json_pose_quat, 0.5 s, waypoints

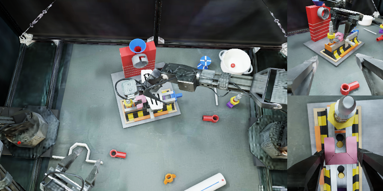R 122 43 91, -11 36 -93, 96 27 0, 47. L -101 197 184, 88 -47 -8, -47 -88 4, 58. Camera -180 24 943, 36 2 -93, 5 -100 0
{"right": {"position": [0.122, 0.043, 0.091], "rotation": [0.155, -0.592, -0.783, -0.114], "gripper": 0.047}, "left": {"position": [-0.101, 0.197, 0.184], "rotation": [0.179, 0.715, -0.162, 0.656], "gripper": 0.058}}

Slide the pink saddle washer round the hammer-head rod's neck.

{"right": {"position": [0.117, 0.046, 0.091], "rotation": [0.161, -0.588, -0.785, -0.116], "gripper": 0.004}, "left": {"rotation": [0.179, 0.714, -0.162, 0.657], "gripper": 0.059}}
